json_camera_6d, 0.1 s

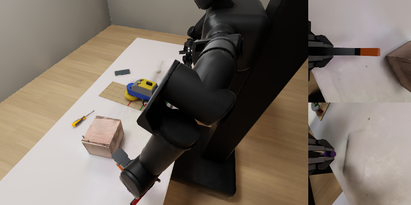R 284 -272 1333, 2 95 30, 94 -12 32, 15. L -75 349 673, -14 57 81, 68 -54 50, 18. Camera 851, 0 -68 -73
{"right": {"position": [0.284, -0.272, 1.333], "rotation": [-0.344, -0.274, 0.898, 0.939, -0.117, 0.324], "gripper": 0.015}, "left": {"position": [-0.075, 0.349, 0.673], "rotation": [-0.721, -0.620, 0.309, 0.678, -0.538, 0.501], "gripper": 0.018}}

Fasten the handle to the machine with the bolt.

{"right": {"position": [0.276, -0.262, 1.318], "rotation": [-0.368, -0.293, 0.882, 0.927, -0.046, 0.371], "gripper": 0.000}, "left": {"position": [-0.077, 0.325, 0.646], "rotation": [-0.718, -0.623, 0.310, 0.680, -0.534, 0.502], "gripper": 0.000}}
